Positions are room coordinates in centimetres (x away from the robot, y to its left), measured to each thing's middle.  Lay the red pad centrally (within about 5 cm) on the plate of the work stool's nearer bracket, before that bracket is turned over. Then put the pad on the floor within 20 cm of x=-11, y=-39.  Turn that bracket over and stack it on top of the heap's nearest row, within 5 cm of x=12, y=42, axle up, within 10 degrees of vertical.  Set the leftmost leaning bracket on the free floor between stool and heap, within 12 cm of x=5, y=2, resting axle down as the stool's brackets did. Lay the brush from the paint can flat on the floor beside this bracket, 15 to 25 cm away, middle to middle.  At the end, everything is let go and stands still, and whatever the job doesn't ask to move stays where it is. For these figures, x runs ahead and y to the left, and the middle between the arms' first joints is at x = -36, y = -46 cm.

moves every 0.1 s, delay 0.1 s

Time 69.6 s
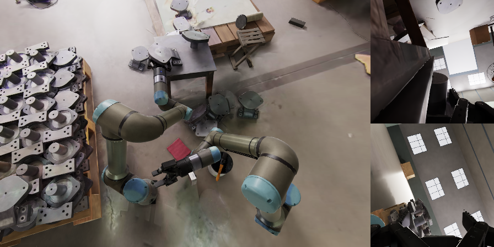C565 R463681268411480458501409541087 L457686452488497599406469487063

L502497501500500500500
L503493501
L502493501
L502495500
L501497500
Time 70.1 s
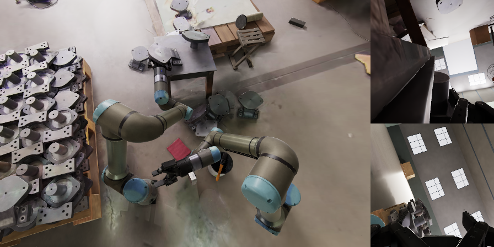C565 R463681268411480458501409541087 L457685452488498599406469488063

L501498500
L501498500
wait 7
L500499500
hold
L500499500
L500499500
L500498500
L500497500
L500498500
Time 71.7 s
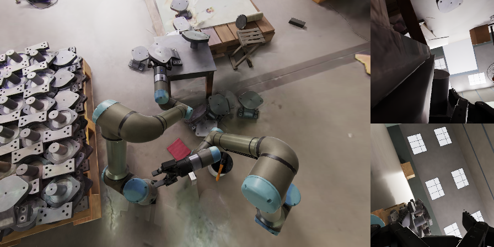C565 R463681268411480458501409541087 L458684452488497599406469487063

L500498499
L500497499
L500497499
L500496499
L500496499
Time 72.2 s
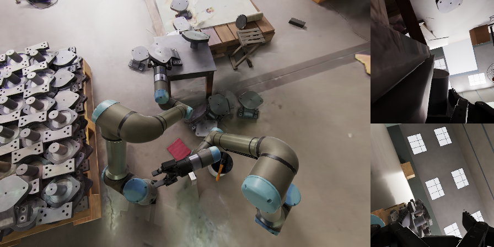C565 R463681268411480458501409541087 L457684452488498599406468488063

L500495499
L500495499
L500495499
L499495499
L499496499
L499496499
L499497499
L499497499
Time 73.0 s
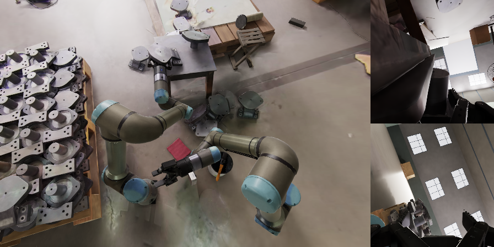C565 R463681268411480458501409541087 L458683452488498599406468488063

L499498499
L499498499
L499498500
L499498500
L499498500
L500498500
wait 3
L500498500
L500497500
L500496500500500501500
L501496500
L501495500499500502500
L500500500500500500500
hold
L500502500
L500503500
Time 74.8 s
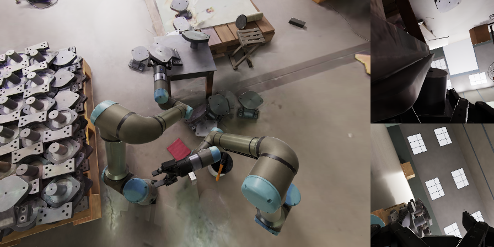C565 R463681268411480458501409541087 L458682452488498599406467488064

L500504500
L500504500
L500505501
L500506501
L500507501
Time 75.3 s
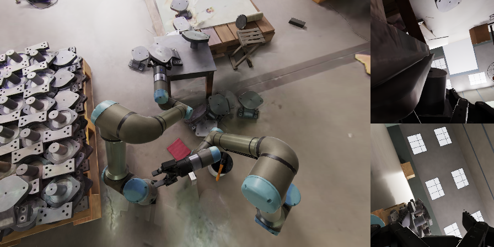C565 R463681268411480458501409541087 L457683452488497599406468488064

L500507501
L498511500
L499510500
L499509501
L500509502
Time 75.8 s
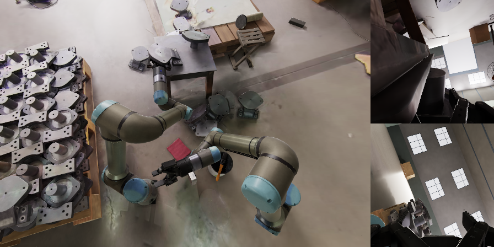C565 R463681268411480458501409541087 L457683451488497599406468487064

L500509502
L500509502
L500509502
L500507501
L500504501
L500503500
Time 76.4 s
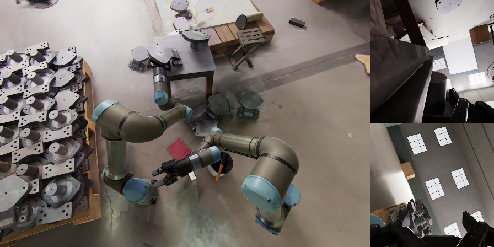C565 R463681268411480458501409541087 L457685451488498599406468488064

hold
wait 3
L502498500
L504495501501499498500
L505494501
L504494501
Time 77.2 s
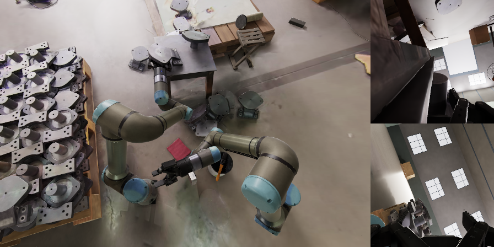C565 R463681268411480458501409541087 L458684452487497599406469487064

L502498500
L501498500
L501498500
L501498500
L501498500
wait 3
L500498500500500500493
L500498500500500500493
L500497500500500500490
